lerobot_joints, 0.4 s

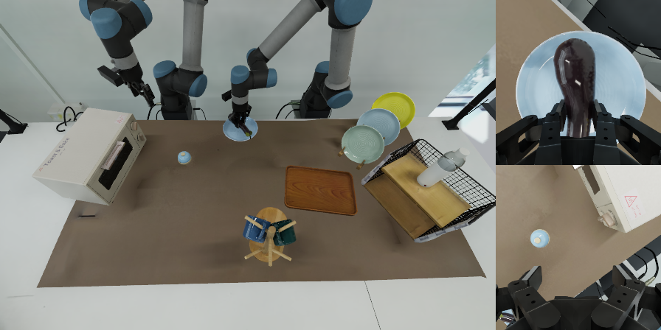R joints -203 -116 116 -89 -91 17, 326 -411 310, -4 0 -100, -65 -76 3, 85. L joints -260 -75 121 -136 -90 60, 214 -40 60, -1 0 -100, -64 77 0, 30. Camera 1036 -45 901, -56 3 -83, 4 100 2
{"right_j1.pos": -203.4, "right_j2.pos": -115.5, "right_j3.pos": 116.2, "right_j4.pos": -88.5, "right_j5.pos": -90.9, "right_j6.pos": 16.9, "right_grip.pos": 100, "left_j1.pos": -260.2, "left_j2.pos": -75.2, "left_j3.pos": 121.3, "left_j4.pos": -136.4, "left_j5.pos": -90.2, "left_j6.pos": 60.0, "left_grip.pos": 35}

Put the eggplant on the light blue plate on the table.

{"right_j1.pos": -203.4, "right_j2.pos": -115.5, "right_j3.pos": 116.2, "right_j4.pos": -88.5, "right_j5.pos": -90.9, "right_j6.pos": 16.9, "right_grip.pos": 100, "left_j1.pos": -260.3, "left_j2.pos": -72.9, "left_j3.pos": 122.4, "left_j4.pos": -139.4, "left_j5.pos": -90.2, "left_j6.pos": 59.8, "left_grip.pos": 0}
